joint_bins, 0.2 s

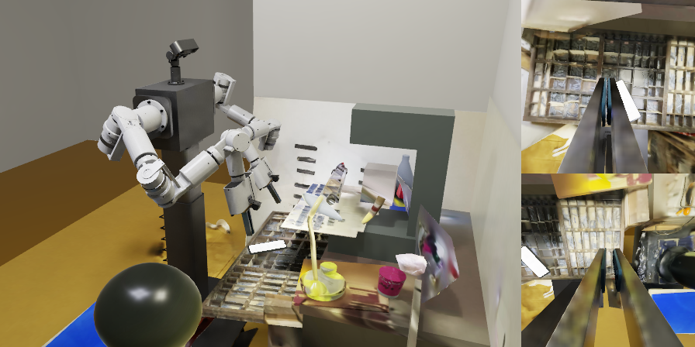R joints -33 55 49 -104 57 114 46, 444 -348 42, 21 -1 -98, -1 -100 0, 8. L joints 21 99 9 -99 -40 100 -112, 403 84 -28, 52 4 -86, 7 -100 0, 1. Camera 939 -1617 742, -32 88 -34, 94 34 0

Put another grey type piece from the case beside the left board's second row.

128 128 128 128 128 128 128 16 113 134 106 143 112 128 151 0
